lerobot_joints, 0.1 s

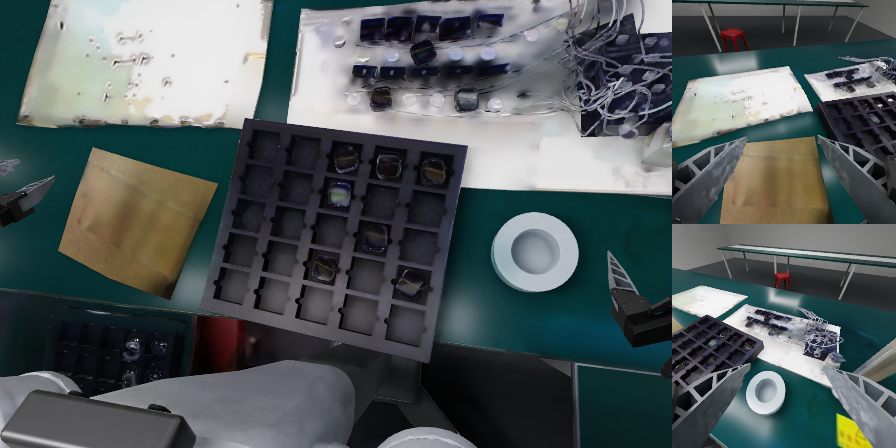R joints 13 58 -8 -129 53 32 50, 246 -404 323, 75 29 -59, 37 -93 2, 82. L joints 3 38 7 -114 -66 29 -38, 299 450 274, 68 -27 -69, -31 -95 6, 83. Camera 166 -196 879, 14 23 -96, 10 -97 -22
{"right_j1.pos": 13.3, "right_j2.pos": 57.8, "right_j3.pos": -7.9, "right_j4.pos": -128.5, "right_j5.pos": 53.0, "right_j6.pos": 31.7, "right_j7.pos": 50.1, "right_grip.pos": 99, "left_j1.pos": 2.6, "left_j2.pos": 37.6, "left_j3.pos": 7.5, "left_j4.pos": -114.0, "left_j5.pos": -66.0, "left_j6.pos": 28.7, "left_j7.pos": -37.6, "left_grip.pos": 100}

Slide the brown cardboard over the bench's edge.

{"right_j1.pos": 13.3, "right_j2.pos": 57.8, "right_j3.pos": -7.9, "right_j4.pos": -128.5, "right_j5.pos": 53.0, "right_j6.pos": 31.7, "right_j7.pos": 50.1, "right_grip.pos": 99, "left_j1.pos": 6.0, "left_j2.pos": 25.1, "left_j3.pos": 9.1, "left_j4.pos": -104.9, "left_j5.pos": -68.5, "left_j6.pos": 31.7, "left_j7.pos": -32.6, "left_grip.pos": 100}
